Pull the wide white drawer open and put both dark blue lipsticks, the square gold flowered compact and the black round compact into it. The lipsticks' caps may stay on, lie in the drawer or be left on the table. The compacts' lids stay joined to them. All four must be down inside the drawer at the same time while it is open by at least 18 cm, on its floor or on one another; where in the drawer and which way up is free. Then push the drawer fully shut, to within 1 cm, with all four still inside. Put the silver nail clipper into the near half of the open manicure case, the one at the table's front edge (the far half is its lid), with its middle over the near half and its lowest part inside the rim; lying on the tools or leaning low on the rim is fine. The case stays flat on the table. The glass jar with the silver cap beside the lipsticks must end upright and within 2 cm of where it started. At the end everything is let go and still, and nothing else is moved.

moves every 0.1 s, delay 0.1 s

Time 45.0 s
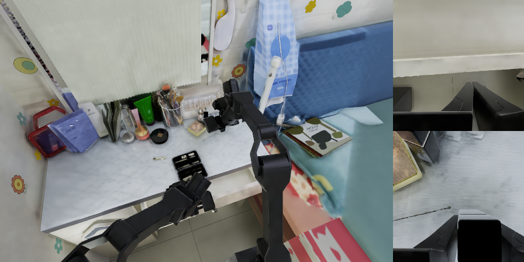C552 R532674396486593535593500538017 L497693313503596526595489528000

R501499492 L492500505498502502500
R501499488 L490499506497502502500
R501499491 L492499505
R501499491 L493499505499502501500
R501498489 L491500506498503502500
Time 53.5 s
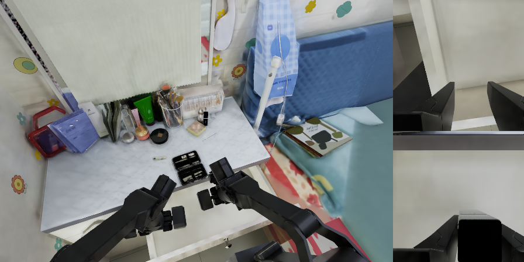C552 R526689327489593535595499532017 L473687296499600505598500518027

R491512496500500501490 L490492509501504500500
R491512497 L490493509500504500500
R492512497 L491494510500505500500
R492512497 L492494511501506500500
R491512497 L493494512502506500500
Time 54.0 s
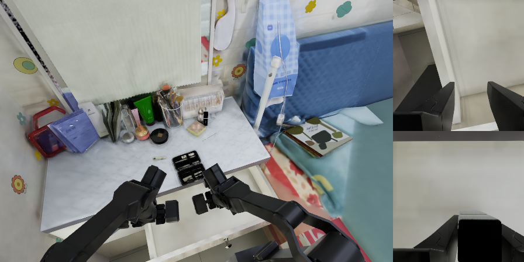C552 R522695326488593536595500532017 L468683301500600506599499510027

R491512496 L493495512501507500500
R492512497 L494495512501508500500
R493513497 L494495513501508500500
R494513497 L495496513501508500500
R494514497 L496496514501509500500
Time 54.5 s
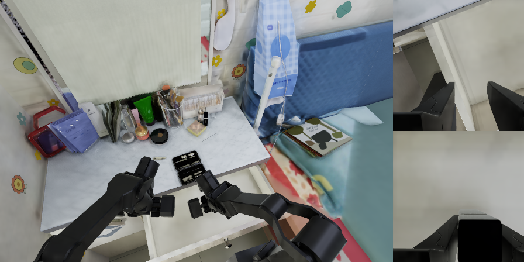C552 R518701324488593536595500532017 L465681307501600508600499497027

R495514498 L497496515502510499500
R496514499 L497497514502511499500
R497515498 L497498514501511500500
R498515499 L498498515502511500500
R499515499 L499498515502511500500
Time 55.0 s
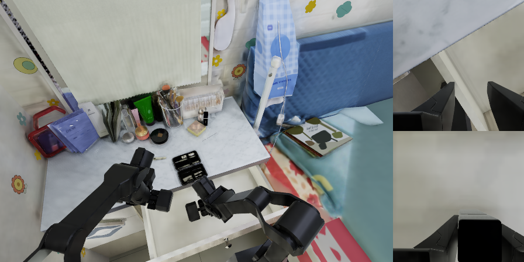C552 R516708323488593536595499532017 L464680314504599509598498479027

R500514499 L500498514502512500500
R500512500 L500498515502512500500
R500511500 L500499515501512500500
R500509500 L500499515501512500500
R500507499 L500499514502512500500
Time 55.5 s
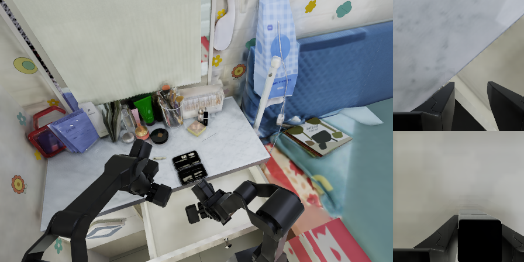C552 R516714323488593536595499532017 L464679321507599511592498460027

R500505499 L499499514502511500500
R500503500 L499498515502511500500
R500501500499500500530 L500498516502512499500
R500500500499500500530 L500499515501512499500
R499500500500500500527 L500499515501512500500
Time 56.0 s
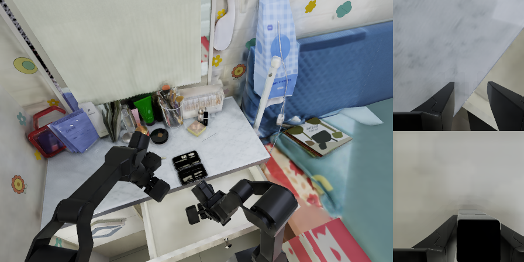C552 R516716323489593535595499532029 L463678329511599512581498442027

R500499500500500500506 L500498514502512500500
R500494500 L500498515502512500500
R501488500 L499499514502511500500
R500485499 L500499514502512500500
R500485499 L500499514501512500500
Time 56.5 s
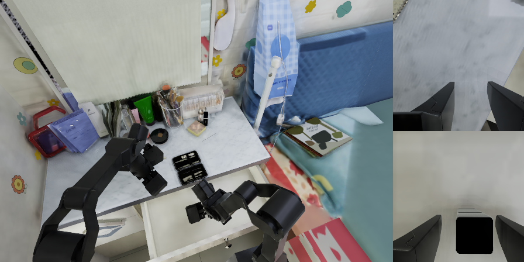C552 R516713323489593535595500532046 L463678336514598512568500427027

R499485499 L500498515501512500500
R500485499 L500498515502511500500
R501485499 L499499515502511500500
R502486500 L500500514501512500500
R505487502 L500499514501512500500
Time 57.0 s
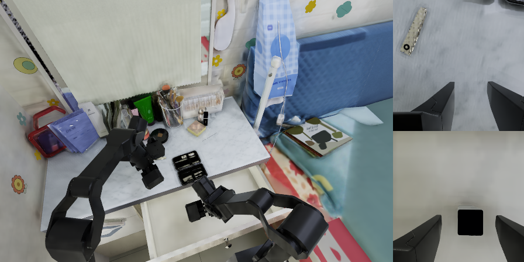C552 R517705323489593535595500532046 L463677343517598512552501414027

R507487503 L500498514502512500500
R510490503 L499498514502512500500
R511492504 L500498514502512499500
R512494505 L500499514501512500500
R513494505 L500499515502512500500
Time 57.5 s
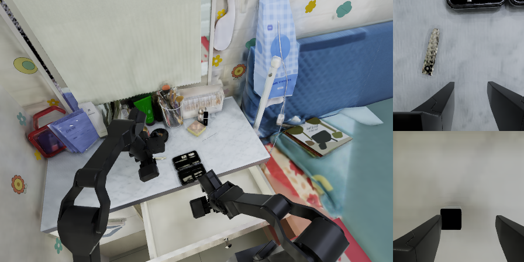C552 R521700324489593535595500532046 L463677350521597510533503406027

R513495504 L500499515502512500500
R513495504 L500499514502511500500
R513495505 L500499511501509500500
R512495505 L500499509501508500500
R507497503 L500500506500505500500
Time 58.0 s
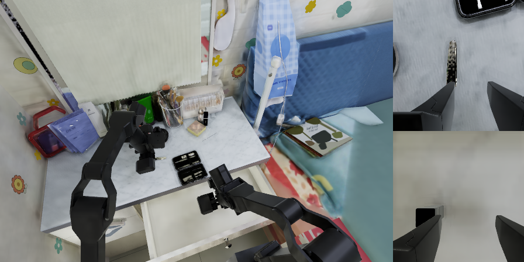C552 R527697327488593535595500532046 L463676357523597509515506401027

R506497502 L500500503
R508496503
R508496504
R507497504
R506496503
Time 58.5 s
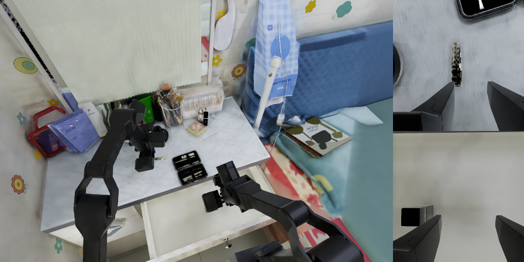C552 R531696328488593535595500532046 L463676358523597508511506401027

R506496503
R506497503
R504499501
R503498501
R503498501501500500500
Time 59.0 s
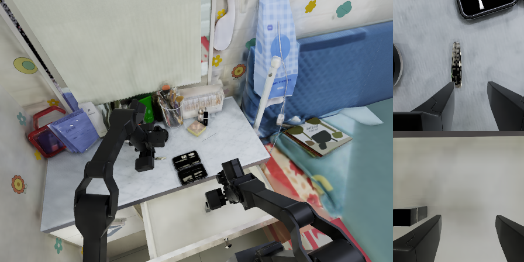C552 R534695329488593535595500532046 L463676358523597508511506401027

R504498503
R504499502
R504499501
R504498501
R503498501
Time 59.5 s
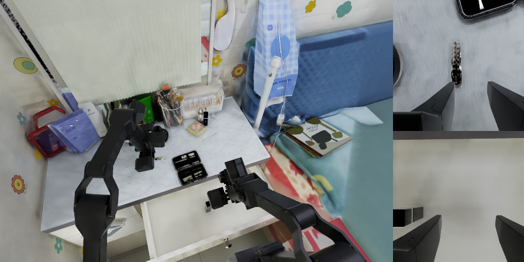C552 R536694330488593536595500532046 L463676358523597508511506401027

R502498501
R503498501
R504498502
R504499502
R504499501
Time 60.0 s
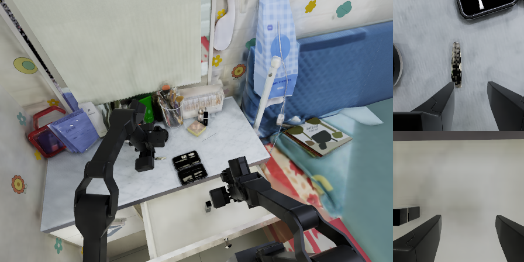C552 R537693330488593535595500532046 L463676358523597508511506401027

R504498501
R501498501
hold
hold
hold
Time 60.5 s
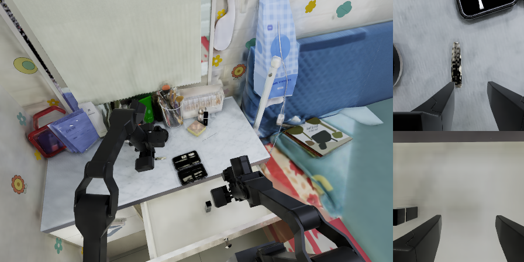C552 R538693331488593535595500532046 L463676358523597508511505401027

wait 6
R500499502
R498497507
R496492514
R494488522501500500500
R492484528
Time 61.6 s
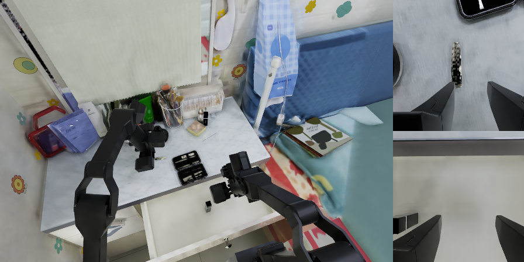C552 R537691334488593536595500532046 L463676358523597508511505401027

R490482534502500500500
R488480538502501500500
R487478542503501501500
R487477544
R486477546502500501500
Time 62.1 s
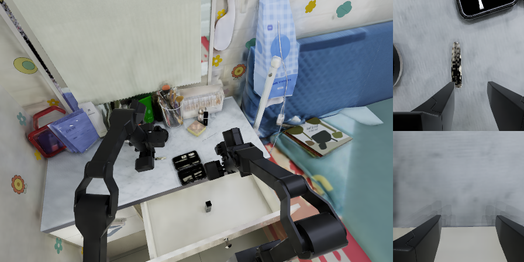C552 R532681353488591539595500531046 L463676358523597508511505401027

R485477547502501501500
R485478547503501501500
R486479545
R486481544503501501500
R487482541503501501500
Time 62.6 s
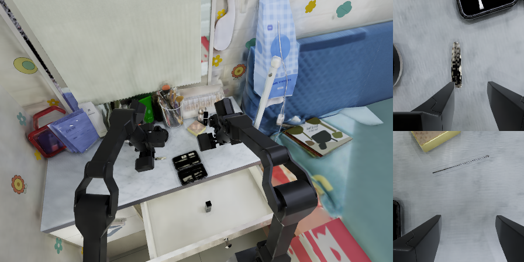C552 R525670377486590542595500530046 L463676358523597508511505401027

R487485538
R489487535502501501500
R490489531
R491491527502501500500
R492492523502500500500
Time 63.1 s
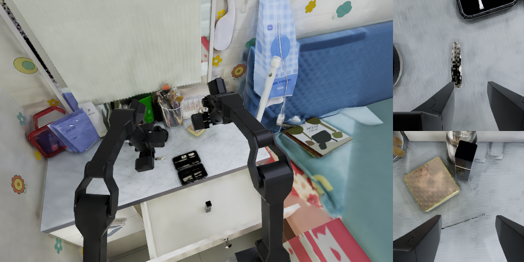C552 R519664395486588546596500529046 L463676358523597508511505401027

R493494519
R495496514501500501500
R497497510
R498498506
R499500502
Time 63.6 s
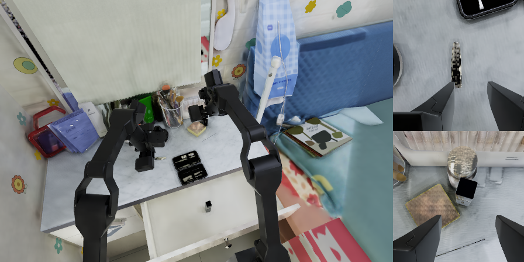C552 R517662402486587548596500529046 L463676358523597508511505401027

hold
hold
hold
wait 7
R499505503 L501505502
R498509506 L503510505
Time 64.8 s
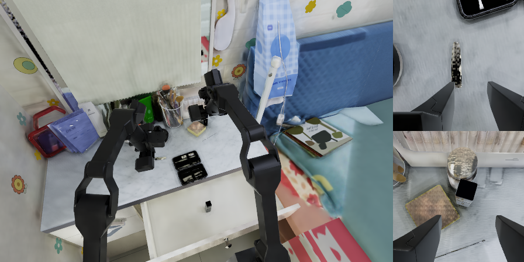C552 R517662403486587548596500529046 L463677358523597508511506401027

R498513507 L505513506
R498513507 L505513506
R497512507 L504513505
R498512507 L503512506
R498512507 L504511505
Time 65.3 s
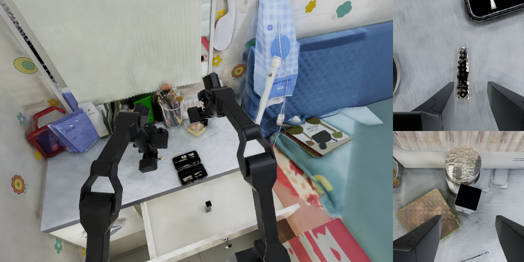C552 R516668406486587547596500529046 L464683360523597508511505401027

R498512508 L504510504
R498513508 L503508503
R498512508 L502506502
R498511507 L501504502
R498511507 L501503501
